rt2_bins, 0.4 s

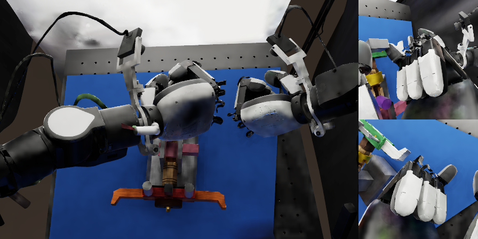R 564 -148 68, 59 -18 -79, 34 -82 45, 24, tips 46 99 66, 49 48 71, 27 75 4, 40 74 -11, 54 71 -26. L 524 15 142, 52 3 -85, -5 -100 -6, 24, tips 30 -100 71, 28 -52 73, 13 -73 13, 26 -76 -3, 41 -77 -15. Camera 174 17 684, 46 -1 -89, -2 -100 0

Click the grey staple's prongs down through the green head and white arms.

0 128 128 128 128 128 128 178 128 128 128 128 128 128 128 128 128 128 128 128 128 128 128 130 131 128 127 127 129 255 128 128 128 128 128 128 128 128 128 128 128 128 128 128 128
